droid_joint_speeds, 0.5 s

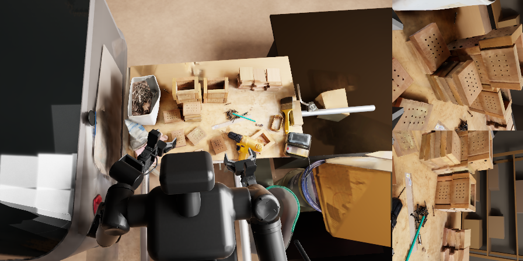R joints 71 -8 -5 -148 -8 3 6, 248 -223 140, 94 16 -29, 16 -99 -3, 107. L joints 22 26 -10 -155 26 67 5, 341 103 126, 71 -43 -55, -51 -86 1, 89. Camera 1 -27 1258, 30 -1 -95, -6 -100 -1

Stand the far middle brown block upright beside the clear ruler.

[0.00, 0.00, 0.00, 0.00, 0.00, 0.00, 0.00, 0.00, -0.47, 0.20, -0.72, 0.54, -0.21, -0.43, -0.34, 0.17]
